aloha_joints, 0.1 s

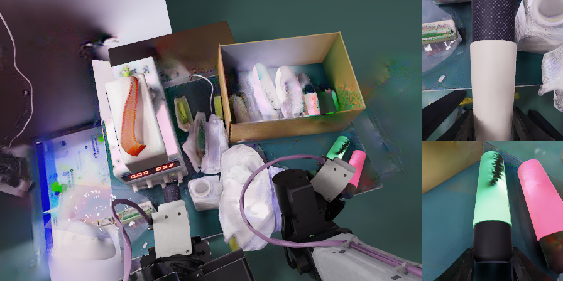R joints 24 99 23 22 41 41, 319 -210 21, 68 -42 -60, -52 -85 1, 29. L joints -63 75 48 -58 -24 -79, 158 69 108, 40 13 -91, 29 -96 -1, 30. Camera 149 -4 660, 36 6 -93, 7 -100 -3
[-1.108, 1.315, 0.829, -1.013, -0.426, -1.387, 0.33, 0.418, 1.720, 0.409, 0.384, 0.723, 0.707, 0.33]

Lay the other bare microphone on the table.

[-1.108, 1.315, 0.829, -1.013, -0.426, -1.387, 0.00, 0.416, 1.728, 0.413, 0.380, 0.720, 0.707, 0.60]
